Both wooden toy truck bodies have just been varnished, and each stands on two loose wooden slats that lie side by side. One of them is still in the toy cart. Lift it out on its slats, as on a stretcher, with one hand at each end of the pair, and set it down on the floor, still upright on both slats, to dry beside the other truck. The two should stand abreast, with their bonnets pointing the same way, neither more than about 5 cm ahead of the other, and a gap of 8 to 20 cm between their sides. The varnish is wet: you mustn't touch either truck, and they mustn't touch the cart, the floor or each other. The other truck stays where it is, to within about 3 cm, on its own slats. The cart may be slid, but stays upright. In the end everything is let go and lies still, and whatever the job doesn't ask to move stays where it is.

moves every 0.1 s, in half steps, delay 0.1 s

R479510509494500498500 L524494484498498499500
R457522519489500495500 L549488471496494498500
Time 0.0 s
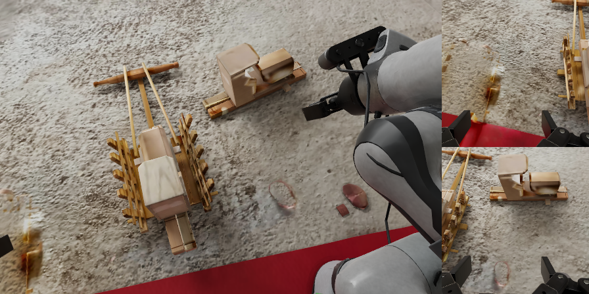C563 R550643345480588544590499544088e601596204 L390646270481588543592500540088e468599139

R434532529485500494500 L574484457494492498500
R415534538483502493500 L592478451494490498500
R403534546482502492500 L601478449497488497500
R420524541484502496500 L583482461499490497500
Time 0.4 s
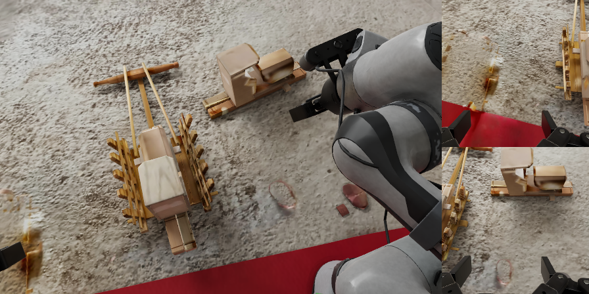C563 R541650348485592537590497544088e597588212 L401644263481591537590502543088e471606136

R419524544484502496500 L585488466500490496500
R416524545484504498500 L588496470500490496500
R407528546482504497500 L599502470498490495500
R417522539486504498500 L584502476500492496500
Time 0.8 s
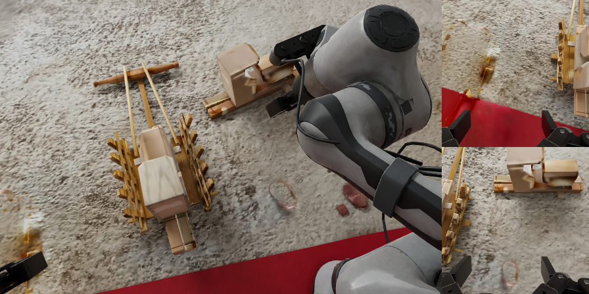C563 R532655353488595530590497544088e592579225 L412643259480592534588502547088e474614132

R413526542486504496500 L583506478500492496500
R411526543486506496500 L586510481500490496500
R404528544484506498500 L594516483498490495500
R417522539487504499500 L578514485499492497500
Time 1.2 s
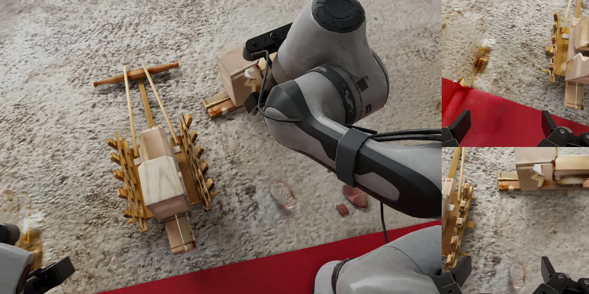C563 R521659357492597524590497543088e585573238 L423644257481593531586501550088e474620129

R414526540487504499500 L578518489499492497500
R411528541486506498500 L578522494500492496500
R404530543486508498500 L588528496498490495500e475524477
R418524535487506499500 L573526496500492496500e472518480
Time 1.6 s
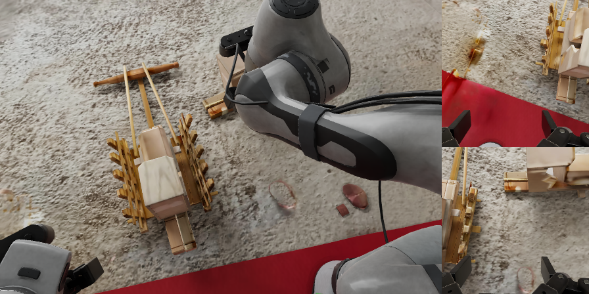C563 R510664362493598519591498541088e578570251 L433647257481594529585501553088e472622127

R418526535486506496500 L575530501499492497500
R417528537486506496500 L578536504500494496500
R410530539487508495500 L586542507498492495500
R426524532489506495500 L569536507497494497500
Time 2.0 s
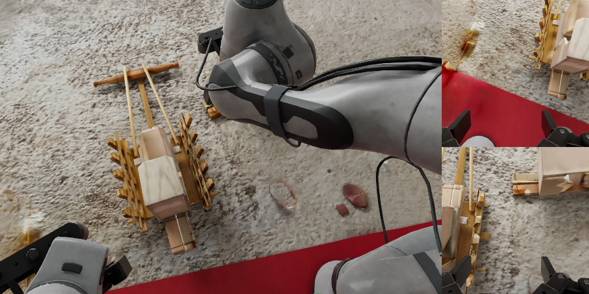C563 R501668366494599515592500540088e572569262 L442651257481594527584501555088e470623126

R425526534488506493500 L566540512497494497500
R426528537488508493500 L570546520497494497500e480474502
R418530542489508491500 L578554526498494495500e480464507
R431524536490508492500 L567546526500494496500
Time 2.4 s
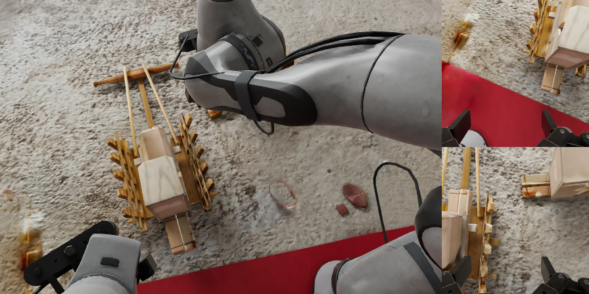C563 R490673370495599510593501537088e565571273 L451657259481595525582501557088e470622126

R428528537490506492500 L568552530
R426530538490508494500 L567556537
R420532541490508494500 L574564541500496496500
R432526534492506492500 L562556534
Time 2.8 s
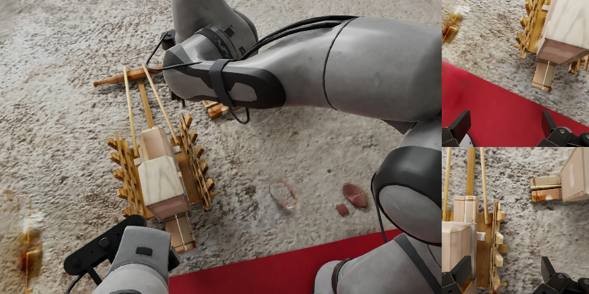C563 R480678374497600505594501535088e559575284 L460664263481595525581501558088e469617128

R432530534494506493491 L558558537
R429532535494508493491 L561562541
R425534536492508492494 L565568547
R438528530494506493500 L556558538
